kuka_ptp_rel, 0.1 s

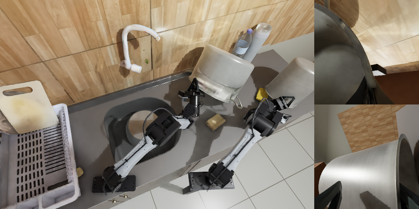R joints -44 151 82 81 28 100, 385 -714 101, 29 -94 19, 32 -9 -94, 70. L joints -51 161 108 86 -40 -115, 482 -195 172, 90 -9 43, -21 78 60, 6. Camera -89 42 901, 51 -3 -86, -4 -100 1

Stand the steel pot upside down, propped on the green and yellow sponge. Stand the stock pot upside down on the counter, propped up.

L: PTP_REL {A1 0.02, A2 -0.40, A3 -0.25, A4 -0.12, A5 0.20, A6 -0.18}
L: GRIP(0.0)
